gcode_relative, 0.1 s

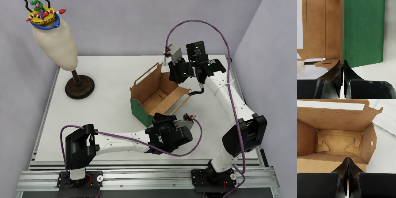R 391 -112 261, 48 58 -66, 76 -65 -2, 0. L 240 -53 184, 93 -9 -35, -36 -38 -85, 3. Camera -154 3 952, 53 -1 -85, -1 -100 1

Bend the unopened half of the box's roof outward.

T1 G91 G1 X0.0 Y0.0 Z0.0 A0.1 B0.1 C0.0 S0.0
T2 G91 G1 X-0.1 Y0.3 Z0.2 A0.0 B0.0 C0.0 S0.0
